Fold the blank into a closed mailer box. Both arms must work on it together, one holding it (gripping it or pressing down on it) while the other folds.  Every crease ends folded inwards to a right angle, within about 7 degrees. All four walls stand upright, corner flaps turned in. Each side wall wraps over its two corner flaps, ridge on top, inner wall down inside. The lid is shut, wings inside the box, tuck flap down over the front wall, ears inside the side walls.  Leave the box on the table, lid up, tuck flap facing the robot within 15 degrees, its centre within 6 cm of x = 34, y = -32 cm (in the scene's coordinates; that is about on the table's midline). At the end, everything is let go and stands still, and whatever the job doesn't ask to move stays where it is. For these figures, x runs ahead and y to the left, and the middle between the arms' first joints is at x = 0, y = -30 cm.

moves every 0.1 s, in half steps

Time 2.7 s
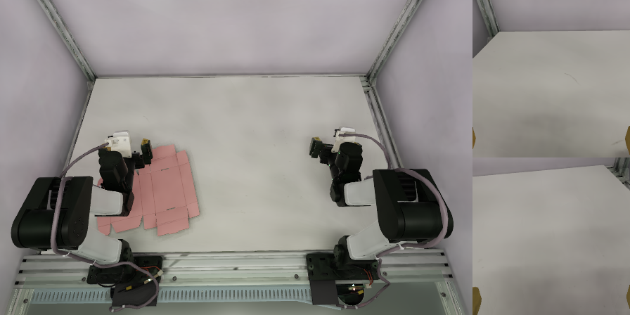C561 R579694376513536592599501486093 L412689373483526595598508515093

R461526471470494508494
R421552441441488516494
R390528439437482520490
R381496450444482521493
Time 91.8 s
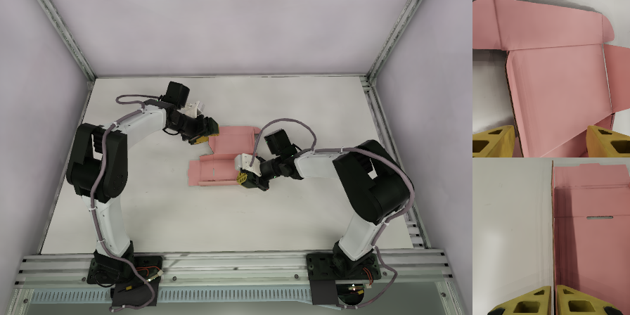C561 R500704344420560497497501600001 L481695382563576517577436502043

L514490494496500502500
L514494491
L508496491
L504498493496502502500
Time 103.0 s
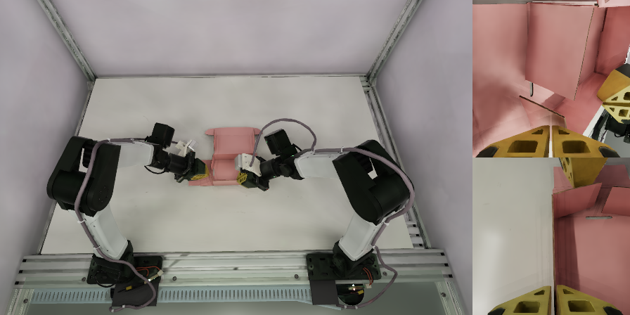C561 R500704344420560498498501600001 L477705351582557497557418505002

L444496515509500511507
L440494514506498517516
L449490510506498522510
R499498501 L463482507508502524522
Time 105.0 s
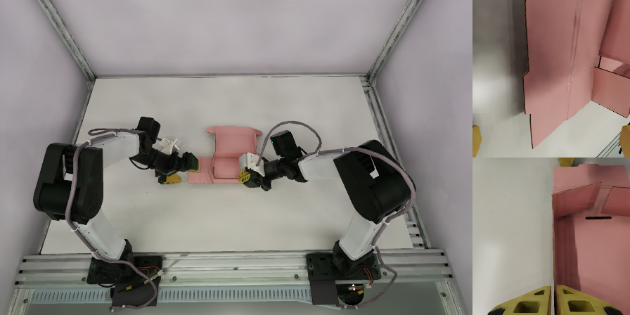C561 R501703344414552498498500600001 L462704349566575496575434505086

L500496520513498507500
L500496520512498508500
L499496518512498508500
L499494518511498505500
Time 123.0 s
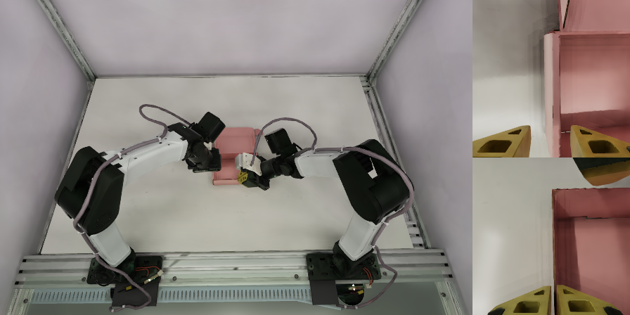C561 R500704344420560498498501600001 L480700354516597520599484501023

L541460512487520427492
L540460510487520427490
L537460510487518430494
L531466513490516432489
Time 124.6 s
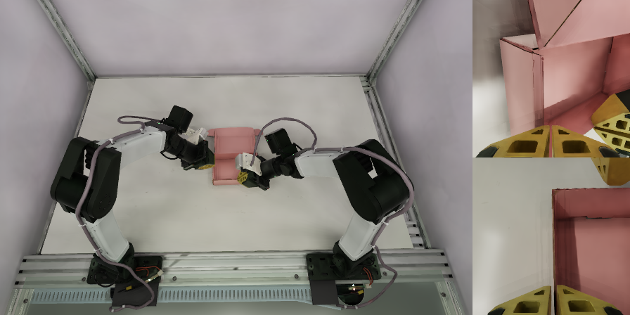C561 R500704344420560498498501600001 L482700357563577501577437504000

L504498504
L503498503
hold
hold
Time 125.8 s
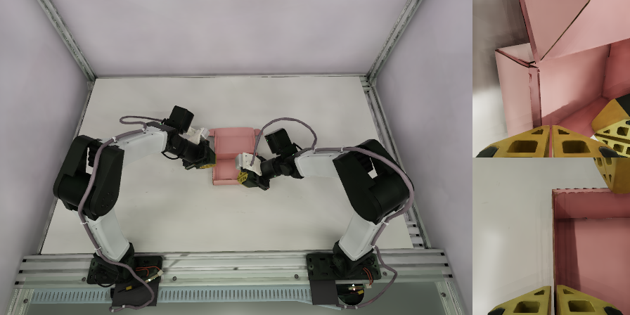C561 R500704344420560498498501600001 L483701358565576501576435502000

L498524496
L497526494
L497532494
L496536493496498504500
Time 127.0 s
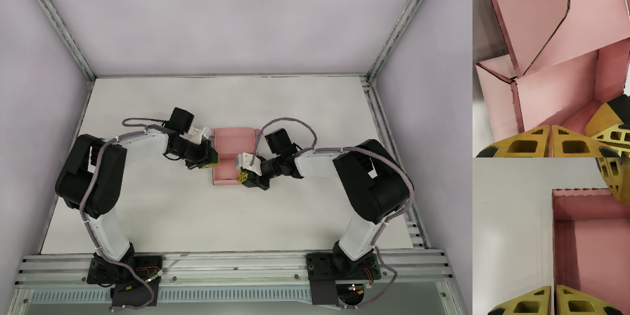C561 R500704344420560498498501600001 L486702359570571502571430498000

L480558486490494516500
L480560486489494517500
L480562486489494517500
L477564486489494517500
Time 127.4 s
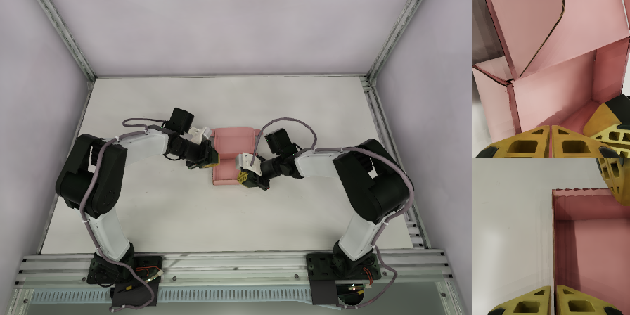C561 R500704344420560498498501600001 L486702359571570502570429497000

L478564485489494517500
L478566485491494519500
L478566485489494520500
L476568485489494520500
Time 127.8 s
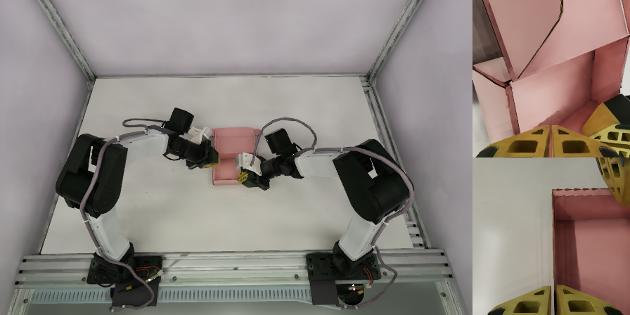C561 R500704344420560498498501600001 L486702359572570502570428497000

L478544485489494520500
L481520488489494520500
L481522488489494520500
L481522488491494521500
L481522491492494520500
L483522489492494517500
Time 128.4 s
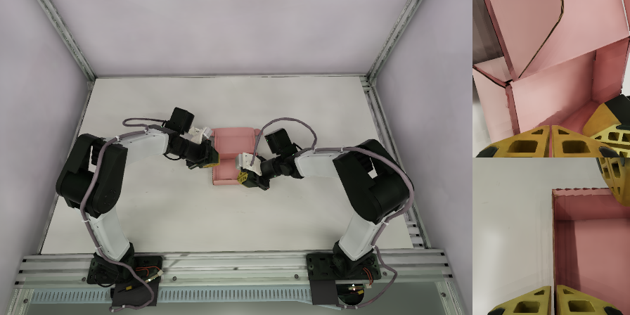C561 R500704344420560498498501600001 L486702359571571502571429498000

L483522489492494517500
L483522489492494517500
L483520489492494517500
L483520489492494514500
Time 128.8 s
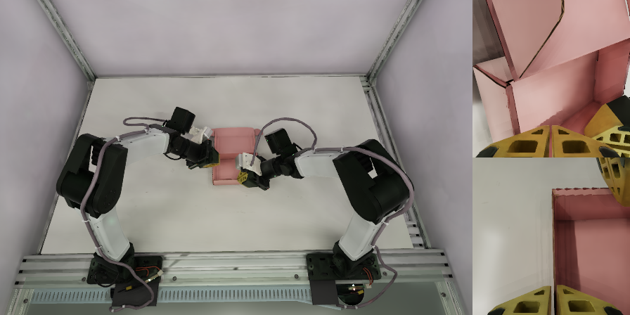C561 R500704344420560498498501600001 L486702359569572502572431498000

L483520489493494513500
L484518490492496512500
L484520490493496510500
L484520490493496510500
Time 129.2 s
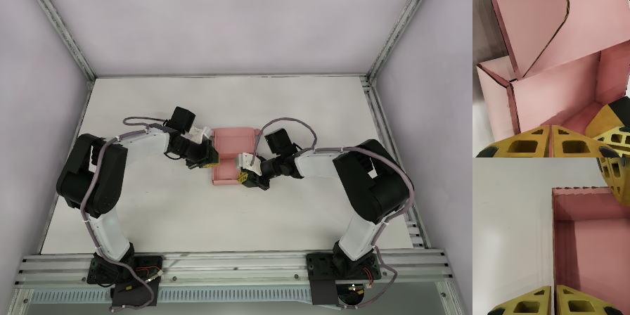C561 R500704344420560498498501600001 L486702359569573502573431499000

L486518489493496510500
L486518489493496510500
L493502490490496510500
L498486490488496513500
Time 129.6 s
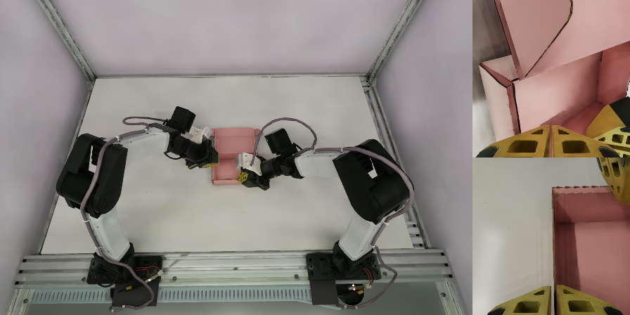C561 R500704344420560498498501600001 L485702359567575502575433500000

L503464494490496510500
L507444504499498501500
L507450510
L507458510506498494500
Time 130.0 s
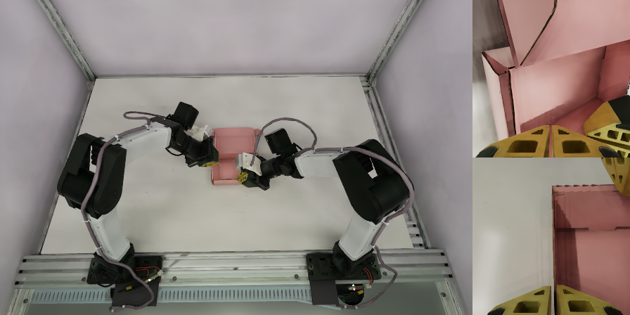C561 R500704344420560498498501600001 L485700358562578499578438503000

L507464507506498494500
L507464507507498493500
L510462510508500491500
L510460510508500491500
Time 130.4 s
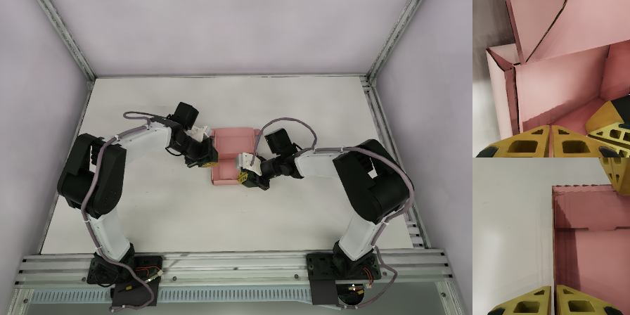C561 R500704344420560497498501600001 L485700358562579499579439504000

L510462510508500491500
L509466508508500491500
L509474505504500493500
L506488500
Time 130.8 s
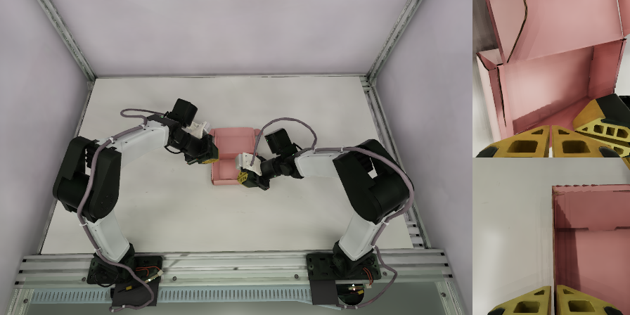C561 R500704344420560497498501600001 L485696359563578502578437502000

L504496498
L504502496
L503502497
hold
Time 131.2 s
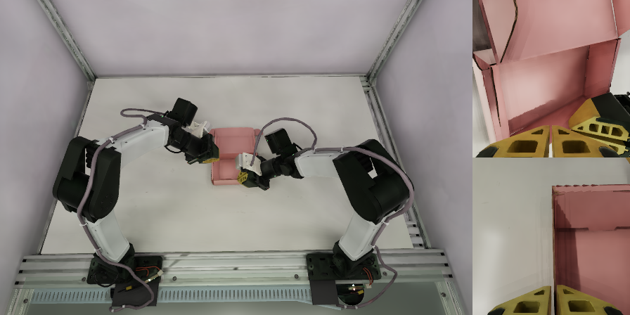C561 R500704344420560497498501600001 L486695359564577502577436502000

hold
L499504499
L499504499
L499504499
L499504499
L499504499
L500504500
L499504501
L500504500
L500504500
L499504501
L486508512516486518514
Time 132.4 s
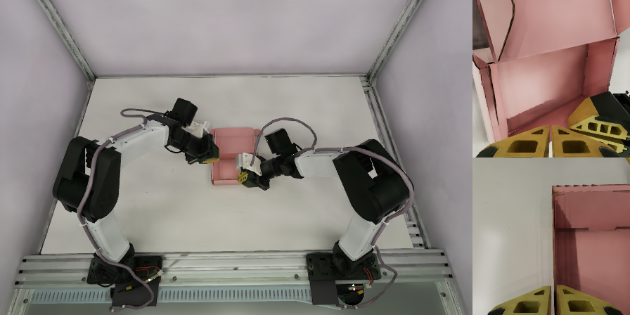C561 R500704344420560497498501600001 L486695359564577501577436503001

L472510523532470536512
L465508519544464547521
L462496519552462547512
L462488522555464544518
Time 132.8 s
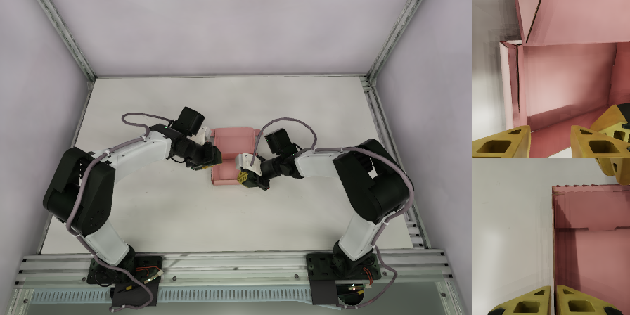C561 R500704344420560497498501600001 L484697356547586517587451503026

L458492521553464545512
L464512521542474549508
L469528518531482552500
L481536520522490543500
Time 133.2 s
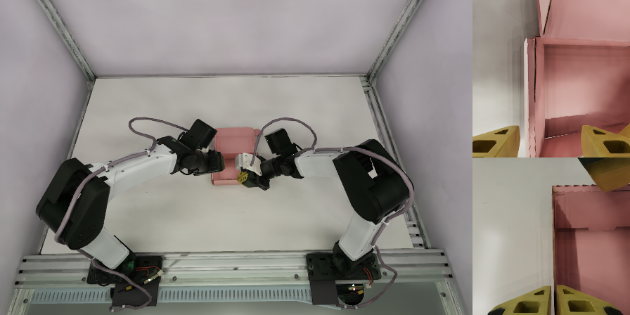C561 R500704344420560497498501600001 L482699354528590532595469502037

L491546519512494539500
L491536521509494528500
L488516522509492520500
L482504519512492514500
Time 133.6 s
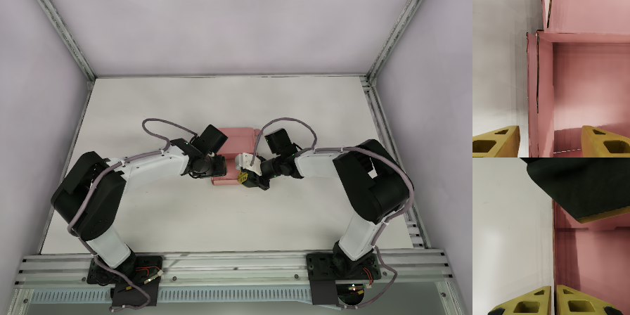C561 R500704344420560497498501600001 L483704354519592533598479502037

L485500519510492512500
L486502517509494511500
L488502516507494510500
L489504512506496508500
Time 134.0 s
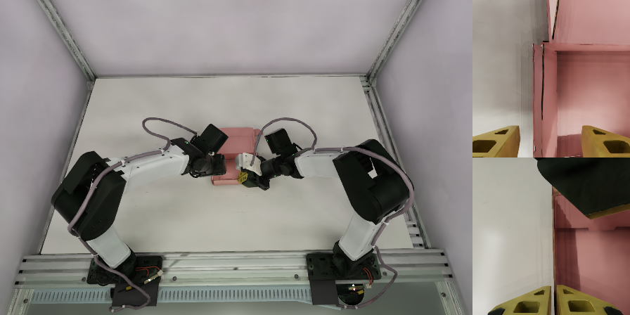C561 R500704344420560497498501600001 L482703356516592536598481503037

L490506507504496507500
L493504504
L497502503
hold
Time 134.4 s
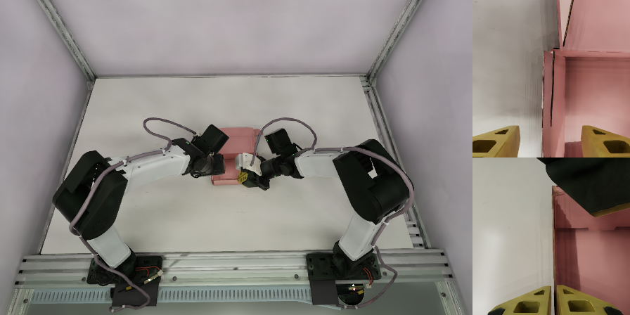C561 R500704344420560497498501600001 L481704356513592537599484504037

hold
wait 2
L508504500500500497494
L517510500501498496494
L510518498502498507493
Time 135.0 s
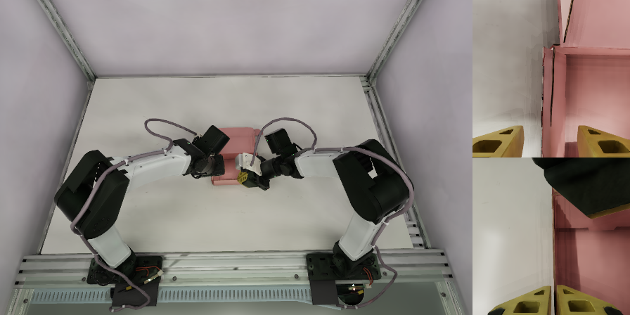C561 R500704344420560497498501600001 L481705356512592536599485504031

L503520500502498518500
L497510506503498517500
L493508507502498521500
L487510502499500527500
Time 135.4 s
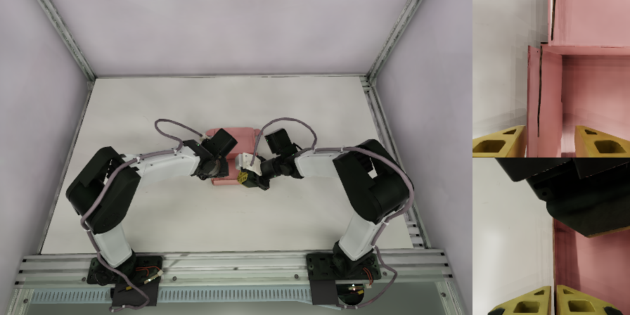C561 R500704344420560497498501600001 L483707356507592538600491504029

L487510499499500524500
L484510493498500517491
L480506492497500511491
L480498495496500507489
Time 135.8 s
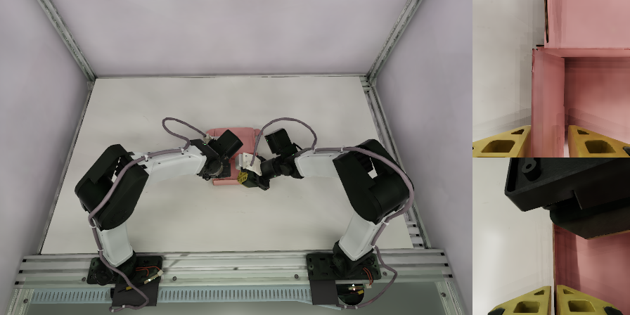C561 R500704344420560497498501600001 L482708357499592538600499503019

L482494496496500504494
L484490496497500503494
L490488496
L491488497
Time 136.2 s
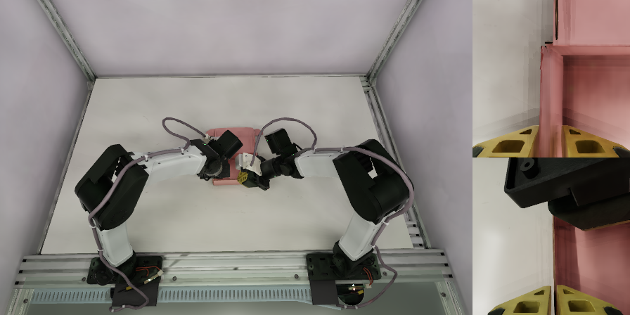C561 R500704344420560497498501600001 L482709356498593538600501504012

L494488497
L493488499
L494488497
L494488497
L493488499
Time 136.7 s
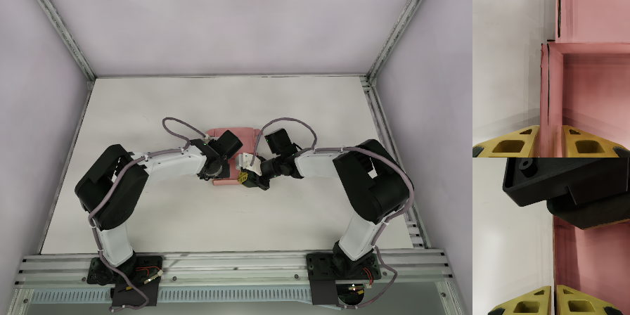C561 R500704344420560497498501600001 L481709356497593537600502504012

L496488499
L497488500
L499488501
L500488503
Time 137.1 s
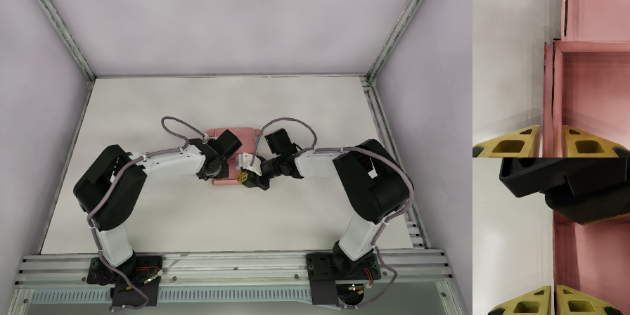C561 R500704344420560497498501600001 L480708356497593537600502504012

L501494501
hold
hold
hold
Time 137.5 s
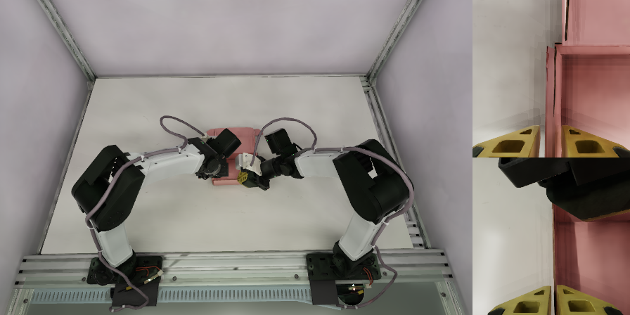C561 R500704344420560497498501600001 L480707356497593537600502503012

L498502490483502500506
L494502478466504501506
L491500483460502504509
L484510482459500508506
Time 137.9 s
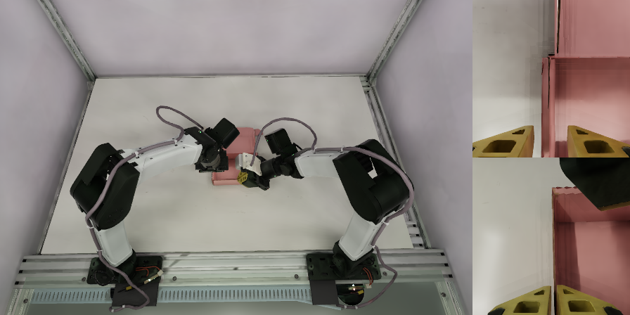C561 R500704344420560497498501600001 L481701358501595530600498503021

L478528479459498522500
L474538475460496533500
L477538475461496538500
L475534477463496539500
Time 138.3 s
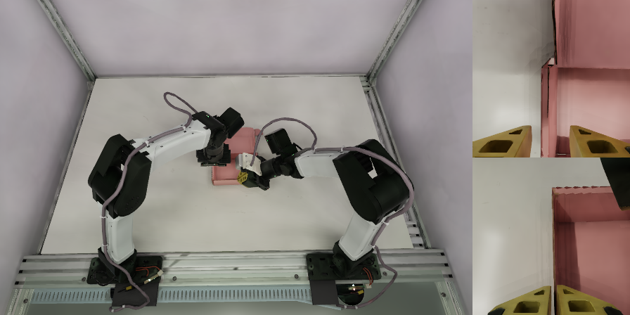C561 R500704344420560497498501600001 L481701359494598518600505504022

L474530475464496540500
L471528475466494542500
L470528474466494545500
L467528474466492547500
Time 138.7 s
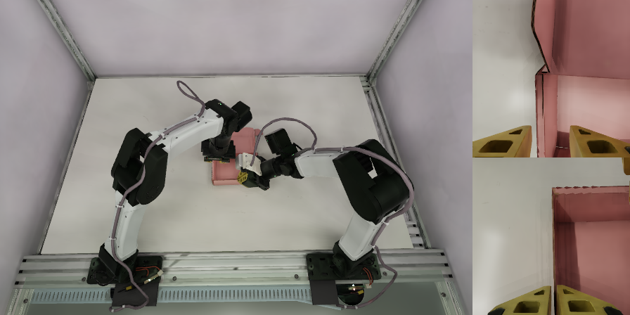C561 R500704344420560497498501600001 L483700361482598505598518503022

L471530478470494543500
L470530479474494539500
L473530479478496534500
L473528479484496532500
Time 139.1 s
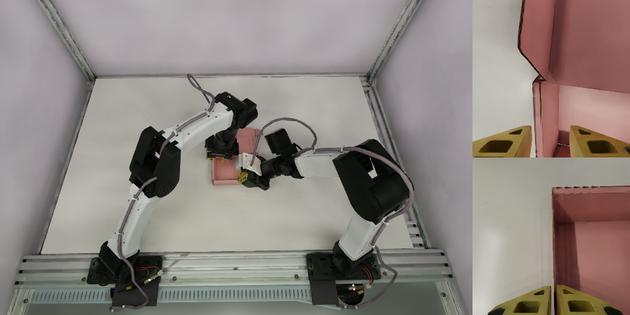C561 R500704344420560497498501600001 L483700362474597498597526503022

L478532482489498526491
L481536485491498521491
L484538490493498519495
L484538490493498519500
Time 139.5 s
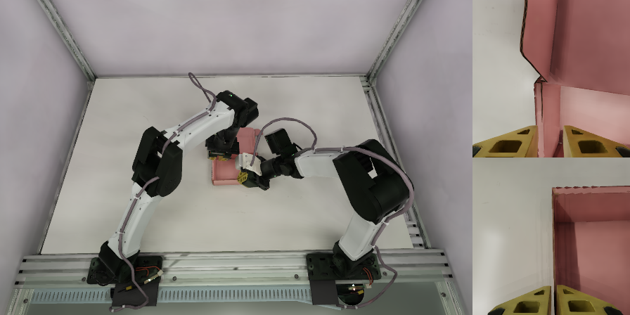C561 R500704344420560497498501600001 L483700362473596497596527503014

L483540486493498519500
L483540486493498519500
L484538488493498519500
L483540486493498519500
L484536488492498517500
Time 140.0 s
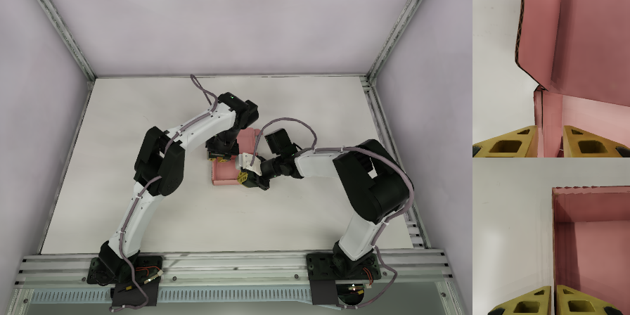C561 R500704344420560497498501600001 L482702362471596496596529504014

L487522488493500513500
L494514489496500507500
L498510490
L498508490
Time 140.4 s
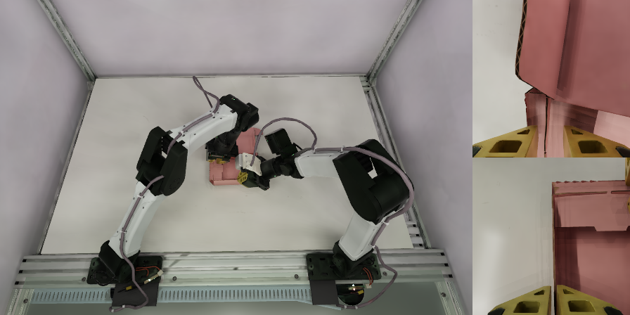C561 R500704344420560497498501600001 L481704362467594496594533504014

L497508492
L497508492
L497508492
L497508492
L497506492
L497506492
L498506493
L496506493
L497506494
L497506494494500500495
L498506493494500500495
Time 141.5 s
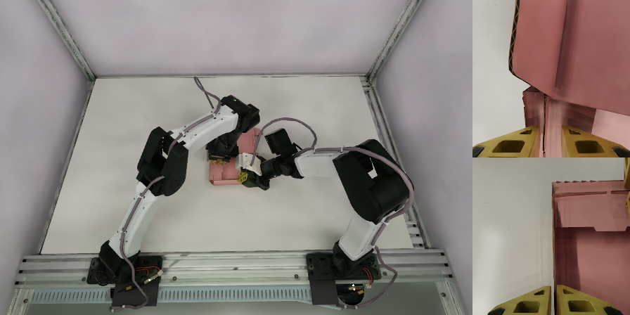C561 R500704344420560497498501600001 L481704361466594496594534503010

L497506494
L497504494
L497504494
L497504494
